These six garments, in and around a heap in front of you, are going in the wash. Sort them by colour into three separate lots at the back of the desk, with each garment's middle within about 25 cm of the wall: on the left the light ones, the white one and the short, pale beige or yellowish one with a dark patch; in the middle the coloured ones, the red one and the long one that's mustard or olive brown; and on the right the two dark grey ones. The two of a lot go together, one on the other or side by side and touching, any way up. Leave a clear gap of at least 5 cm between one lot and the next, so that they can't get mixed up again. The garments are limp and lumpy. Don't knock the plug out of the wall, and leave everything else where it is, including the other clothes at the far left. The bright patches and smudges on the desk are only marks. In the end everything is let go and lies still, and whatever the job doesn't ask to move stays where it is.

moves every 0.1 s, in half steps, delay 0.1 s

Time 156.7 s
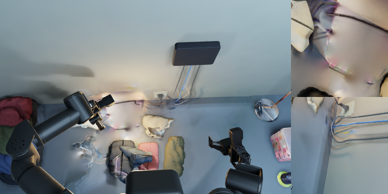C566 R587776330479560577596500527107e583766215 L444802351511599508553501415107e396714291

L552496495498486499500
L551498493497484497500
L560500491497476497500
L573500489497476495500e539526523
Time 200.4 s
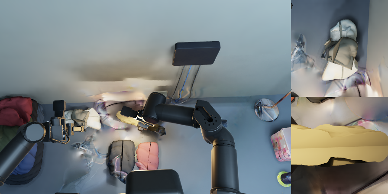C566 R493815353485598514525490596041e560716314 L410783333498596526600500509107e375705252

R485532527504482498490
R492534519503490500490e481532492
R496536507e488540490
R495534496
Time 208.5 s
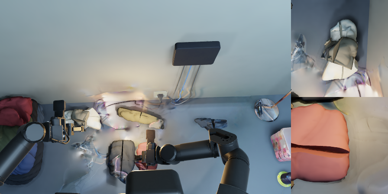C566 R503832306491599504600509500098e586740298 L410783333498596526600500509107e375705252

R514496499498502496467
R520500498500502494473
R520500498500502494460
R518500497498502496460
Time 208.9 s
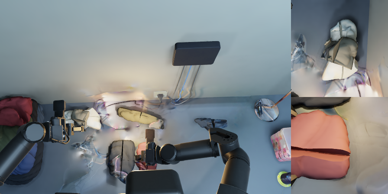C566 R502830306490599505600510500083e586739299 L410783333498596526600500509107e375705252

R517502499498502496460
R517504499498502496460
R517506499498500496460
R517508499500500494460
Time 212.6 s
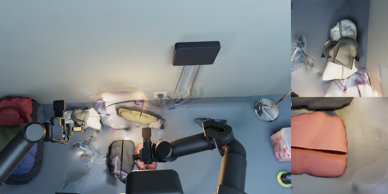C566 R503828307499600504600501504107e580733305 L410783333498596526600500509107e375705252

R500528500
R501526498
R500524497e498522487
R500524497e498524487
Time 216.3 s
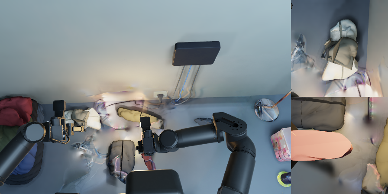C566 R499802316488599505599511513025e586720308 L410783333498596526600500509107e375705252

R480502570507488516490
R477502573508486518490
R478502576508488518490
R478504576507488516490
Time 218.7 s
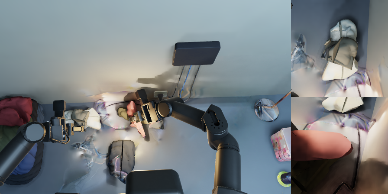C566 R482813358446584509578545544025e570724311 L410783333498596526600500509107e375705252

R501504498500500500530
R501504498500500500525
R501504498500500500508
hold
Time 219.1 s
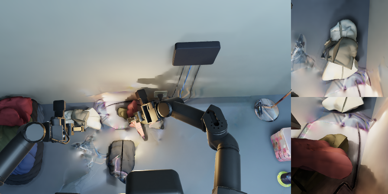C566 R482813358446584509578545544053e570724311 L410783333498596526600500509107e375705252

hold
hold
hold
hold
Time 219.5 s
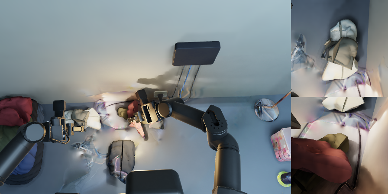C566 R482814357446584509578545544054e571724311 L410783333498596526600500509107e375705252

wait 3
R513480498
R524462497
R533438499500500500525
R532424496500500500525
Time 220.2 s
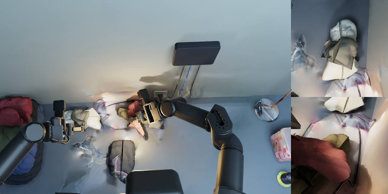C566 R486807356446584509578545544061e577722310 L410783333498596526600500509107e375705252

R523426470501506496517
R514438441498512490500e562500480
R492474420495514490500e539526478
R480502425497516492500
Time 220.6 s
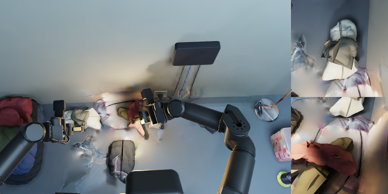C566 R490796348453587514584540536078e586720308 L410783333498596526600500509107e375705252

R478518418495514490500
R487510447495508493500
R487512447495508493500
R486514443498514490500
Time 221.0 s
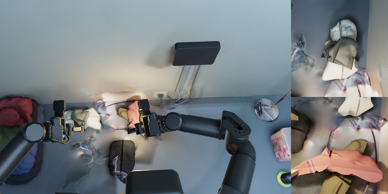C566 R487799338460590516590535527078e588726305 L410783333498596526600500509107e375705252

R478520418493512489500
R484514444494506495500e489538485
R485514447495508493500e487542484
R485516440498516490500
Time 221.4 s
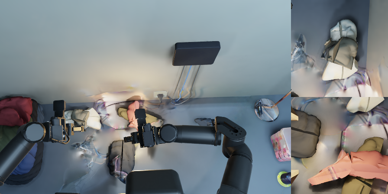C566 R485802327468593518594529518078e585732303 L410783333498596526600500509107e375705252

R477516420495514490500
R484514444494506495500
R486512454497506495500
R491510458498510493500
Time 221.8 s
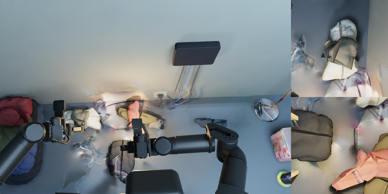C566 R482804316475595519597524509078e581739301 L410783333498596526600500509107e375705252

R486512449495506493500
R490510462497506495500
R492508469498504496500
R495506478
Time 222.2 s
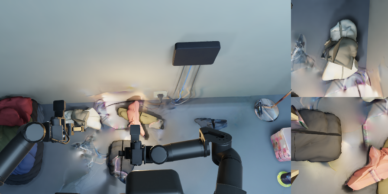C566 R480806308479596518598521504078e577742300 L410783333498596526600500509107e375705252

R496504483498502499500e488490511
R496504486500504497500e485486514
R498502487
R498502487500500497500
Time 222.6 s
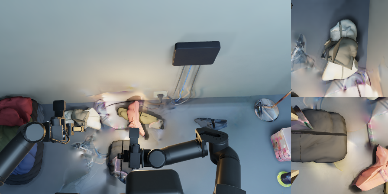C566 R479807305481596518598519502078e575742301 L410783333498596526600500509107e375705252

R498502490
R498502487498502499500e487488510
R498504487e485486514
R498500493500500497500
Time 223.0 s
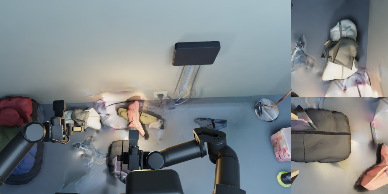C566 R479807303481597517598519500078e573741301 L410783333498596526600500509107e375705252

hold
hold
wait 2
R499512502498500506500
R499524504494498513500
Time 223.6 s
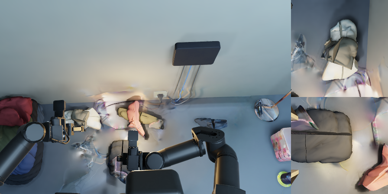C566 R478808303478596516598522501078e575741301 L410783333498596526600500509107e375705252

R505542507489498522500
R502550510488500529500
R507550511489502525500
R505544507489500522500
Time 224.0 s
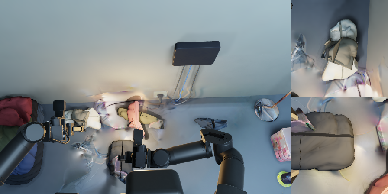C566 R477816304462592509592538500078e581742299 L410783333498596526600500509107e375705252

R503536505491500513500
R506534505
R500520500
R498518496
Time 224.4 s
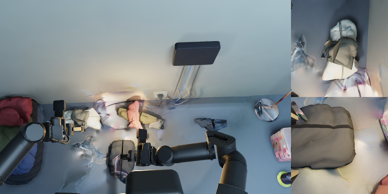C566 R478822305456590506590544498078e583744297 L410783333498596526600500509107e375705252

R498518499
R498520499
R498514499e499512489
R500512497e501512490
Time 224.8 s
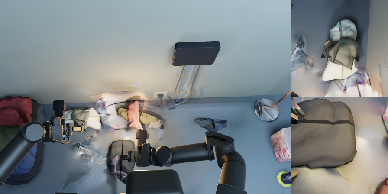C566 R477825305456590506590544499078e582745296 L410783333498596526600500509107e375705252

R498512499
R500510500
R498508499
R498510499
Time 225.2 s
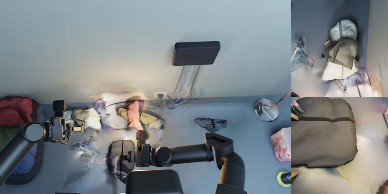C566 R477826305456590506590544498078e582747295 L410783333498596526600500509107e375705252

R497510497
R500506497
hold
hold
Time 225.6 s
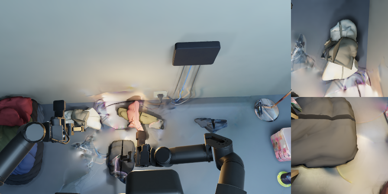C566 R477827305456590506590544498078e581747295 L410783333498596526600500509107e375705252

hold
R498502499502500501495
R498502499502500501495
R500500497500500500488
R498500499498500499490
R498500499500500500460
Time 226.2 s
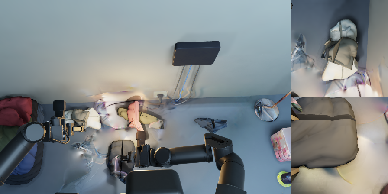C566 R477827305456590506590544499069e581747295 L410783333498596526600500509107e375705252

R500500500500500500460
R500500500500500500460
R500500500500500500460
R500500500500500500460
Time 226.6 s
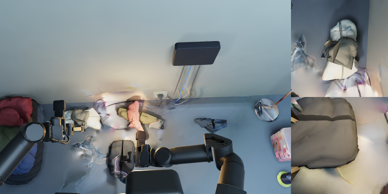C566 R477827305456590506590544499066e581747295 L410783333498596526600500509107e375705252

R500502500
R497488500
R494476500
R490466502
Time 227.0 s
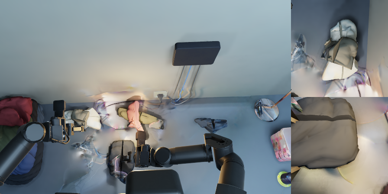C566 R477826304457590505590543499065e581747295 L410783333498596526600500509107e375705252

R489462507
R490456505
R493452505
R493434505
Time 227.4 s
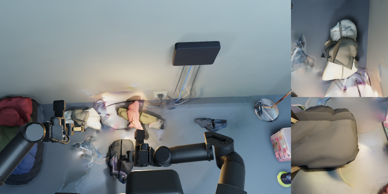C566 R475818304457590505590543499065e582745296 L410783333498596526600500509107e375705252

R492420506
R489412507e510492501
R490412505e508496499
R492430503
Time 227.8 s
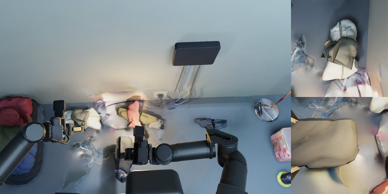C566 R475803305457590506590543499065e584742298 L410783333498596526600500509107e375705252

R492446503
R496470505
R496486505
R497496503
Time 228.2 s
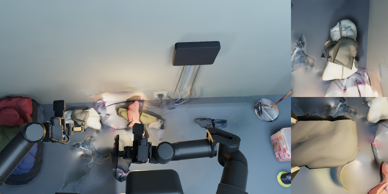C566 R474797305457590506590544499065e584741298 L410783333498596526600500509107e375705252

R499496504
R499496504
R499496504
R497496503
hold
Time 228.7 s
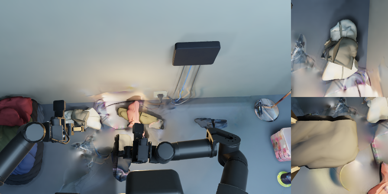C566 R474796305456590506590544499065e586741298 L410783333498596526600500509107e375705252

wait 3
R523498501500504500490
R544498504500510500490
R566502506500516500490
R571502503500518500490
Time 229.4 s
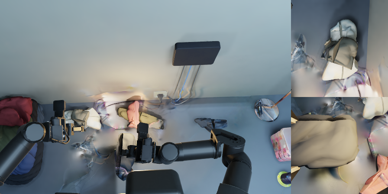C566 R482796306456590509589544493065e591741295 L410783333498596526600500509107e375705252

R571502503498518499490
R571502503498518499490e560502454
R573502504500518500490e560502449
R574504503498518499490
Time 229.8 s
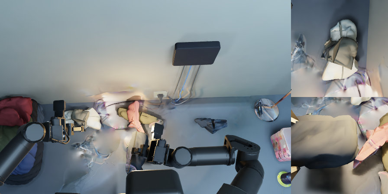C566 R498796308459590515588544480065e604739287 L410783333498596526600500509107e375705252

R547502501498512499490
R547500506500512500490
R562500508500514500490
R576502512500520497490
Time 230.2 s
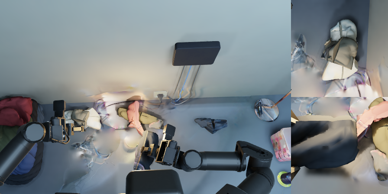C566 R508796309460590519586544472065e612737281 L410783333498596526600500509107e375705252

R546502505498512499490
R546502508498512499490e530490465
R561502515500516500490e538482456
R574504518498520499490
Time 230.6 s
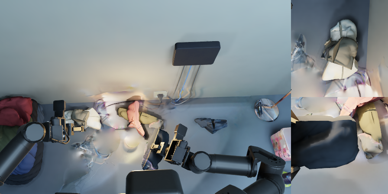C566 R519795312463590523582543463065e619733274 L410783333498596526600500509107e375705252

R548502509498512499490
R545502515500514500490
R558502521500518500490
R573504528500522497490
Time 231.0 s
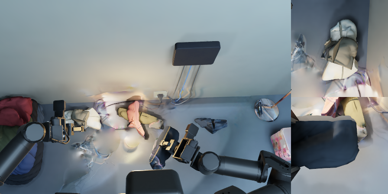C566 R530796316466590527577543454065e625728268 L410783333498596526600500509107e375705252

R542502515498514499490
R541502517498516499490
R555504528498522499490
R568504537498526499490
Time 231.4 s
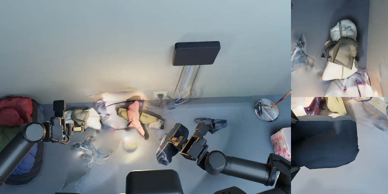C566 R540796321470590530571543444065e628724264 L410783333498596526600500509107e375705252

R567504539500526500490
R564504542501526498490
R564506542500524497490e506496484
R539504525498514499490
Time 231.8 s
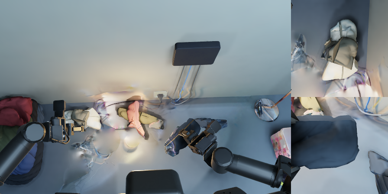C566 R552796330476590536560543432065e630721261 L410783333498596526600500509107e375705252

R540506527498516499490
R550506537498522499490
R562504548498526499490
R539500531500516500490
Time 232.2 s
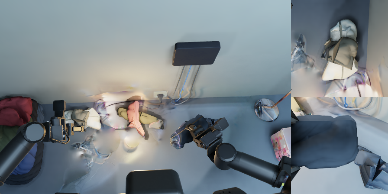C566 R561797336481591537549542424065e631721261 L410783333498596526600500509107e375705252

R541500532501516498490
R550504540500520500490
R561502552501524498490
R540500534501516498490
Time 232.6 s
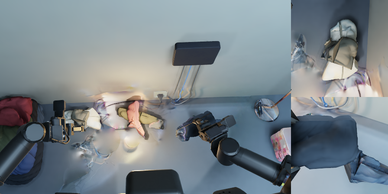C566 R571797344486591540539542418065e630720261 L410783333498596526600500509107e375705252

R538500532498516499490
R548502539498522499490
R561500552501526498490
R536502531500516500490
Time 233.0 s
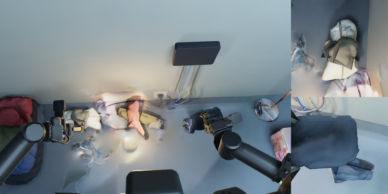C566 R580797352493591541526541413065e629722263 L410783333498596526600500509107e375705252

R538500532500516500490
R548502539500520500490e489522507
R561500549501524498490e487526510
R538506527498516499490
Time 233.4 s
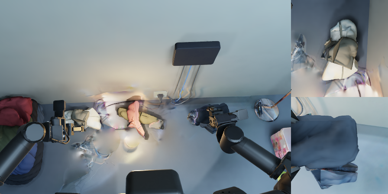C566 R589797360498591542515542410065e628724265 L410783333498596526600500509107e375705252

R533510517498516499490
R538514520500520500490
R538522508500514500490
R528528492
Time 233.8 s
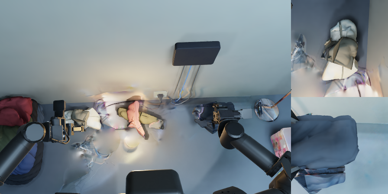C566 R595800363503591542506542409065e626726266 L410783333498596526600500509107e375705252

R516524487
R513522485
R507522482e500512484
R508522478e500514482
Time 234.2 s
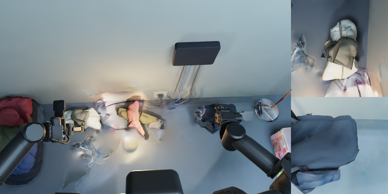C566 R598804361503591542505542409065e627727265 L410783333498596526600500509107e375705252

R503516484
R502514489
R502512491
R503510490
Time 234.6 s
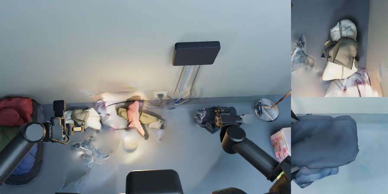C566 R598806358503591542505541409065e627729263 L410783333498596526600500509107e375705252

R503510490
R503510490
R503512490
R503510490
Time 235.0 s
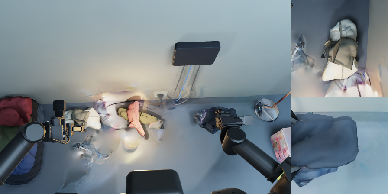C566 R598808357503591542505542409065e627729262 L410783333498596526600500509107e375705252

R502508491497500500525
R502504494498500499525
R501504496500500500522
R501504496500500500507
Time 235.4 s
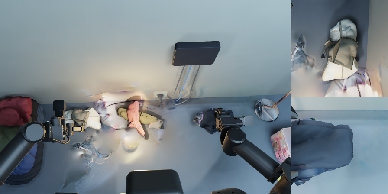C566 R598808357503591542505542409088e627728261 L410783333498596526600500509107e375705252

R501504496
hold
hold
hold
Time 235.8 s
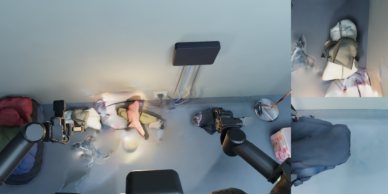C566 R599808356503591541505541409089e628727261 L410783333498596526600500509107e375705252

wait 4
R499480492
R500460482
R495430475500500500518
R489414472500500500518
R466410466497492500514
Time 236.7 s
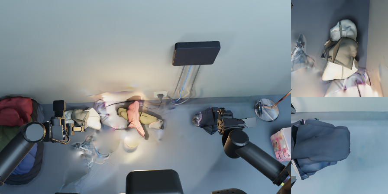C566 R598797351503591541505541409103e631722258 L410783333498596526600500509107e375705252

R448412456494486500500e511470483
R437426454494486500500e508484488
R437440454493488499500
R449458464496488499500
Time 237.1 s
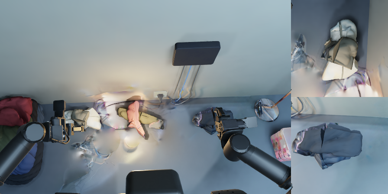C566 R585781341500594535514535407107e633717256 L410783333498596526600500509107e375705252

R464466480500492500500
R486484488
R494492498
hold
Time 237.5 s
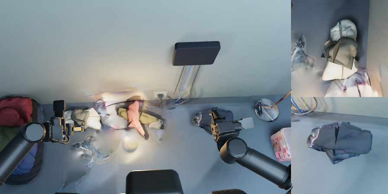C566 R582778338499594535517535408107e633716256 L410783333498596526600500509107e375705252

hold
hold
hold
hold
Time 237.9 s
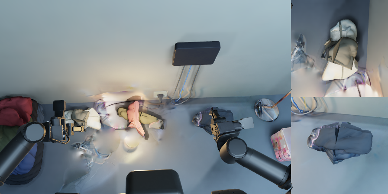C566 R582778339499594535517535408107e633716256 L410783333498596526600500509107e375705252

hold
hold
hold
hold
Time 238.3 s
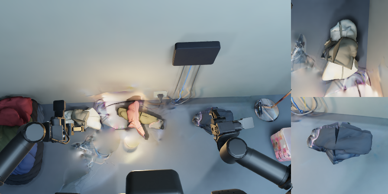C566 R582778339499594535516535408107e633716256 L410783333498596526600500509107e375705252

hold
hold
hold
hold
